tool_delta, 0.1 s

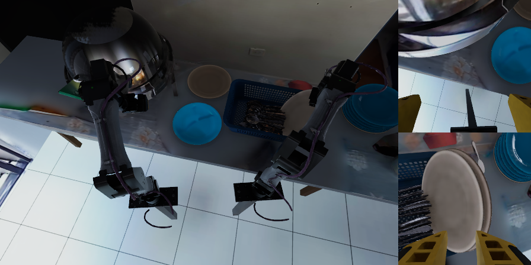R 472 671 488, 35 85 39, 88 -17 -44, 26. L -269 624 449, 0 89 45, 100 -2 4, 93. Camera 934, -1 88 47, 100 2 0

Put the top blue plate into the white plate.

R488513533531494507501 L500500500
